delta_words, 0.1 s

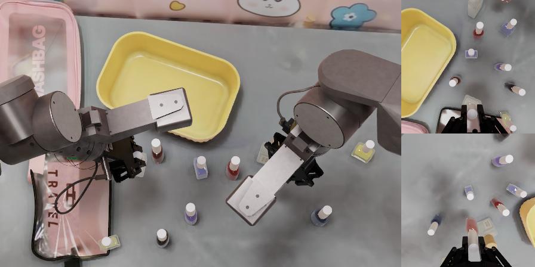R 129 807 190, -8 99 -7, -71 0 71, 16. L -99 806 212, 33 94 8, 25 0 -97, 16. Camera 966, 0 95 30, 100 0 0

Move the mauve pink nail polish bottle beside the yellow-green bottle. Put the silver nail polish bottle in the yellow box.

R right 32 up 1 away 15 cw 1 close 11 L right 14 up 6 away 33 tipaway 0 close 11
